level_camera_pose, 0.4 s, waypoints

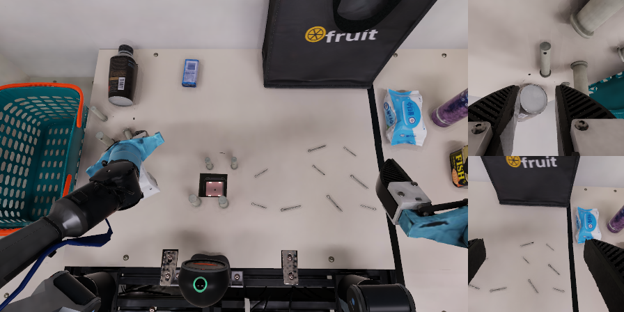R 259 360 90, -1 64 77, 100 -2 3, 96. L -256 620 224, -29 76 58, -88 3 -47, 33. Camera 691, -1 96 29, 100 1 0
R565590272499564577600498503096 L436655306471576558412503453033

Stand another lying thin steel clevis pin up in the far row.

L432669310471577557412501453033
